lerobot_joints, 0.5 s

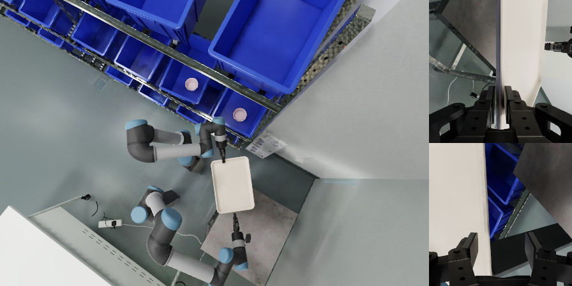R joints -171 -56 72 -67 -47 -49, 531 137 211, -54 61 -57, 38 -43 -82, 47. L joints -133 -118 137 -107 -147 2, 236 396 275, 60 -58 -54, 39 -38 84, 10. Camera 256 268 1509, -11 15 -98, 79 61 0
{"right_j1.pos": -171.0, "right_j2.pos": -56.3, "right_j3.pos": 71.5, "right_j4.pos": -67.3, "right_j5.pos": -46.6, "right_j6.pos": -48.8, "right_grip.pos": 55, "left_j1.pos": -132.9, "left_j2.pos": -118.0, "left_j3.pos": 137.0, "left_j4.pos": -107.2, "left_j5.pos": -147.1, "left_j6.pos": 2.4, "left_grip.pos": 11}

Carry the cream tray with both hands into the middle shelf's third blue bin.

{"right_j1.pos": -175.7, "right_j2.pos": -52.6, "right_j3.pos": 57.9, "right_j4.pos": -54.1, "right_j5.pos": -49.6, "right_j6.pos": -53.5, "right_grip.pos": 55, "left_j1.pos": -94.5, "left_j2.pos": -113.9, "left_j3.pos": 123.9, "left_j4.pos": -73.9, "left_j5.pos": -144.0, "left_j6.pos": 32.0, "left_grip.pos": 0}
